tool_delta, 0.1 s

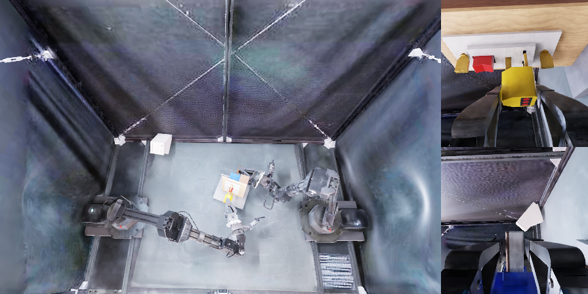R 102 1116 426, -82 -2 58, -3 100 -1, 21. L 40 1132 279, -17 0 99, 0 100 0, 37. Camera 1251, 0 90 44, 100 -1 0

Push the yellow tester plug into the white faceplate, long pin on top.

R500500500500500500479 L502500503500499500463
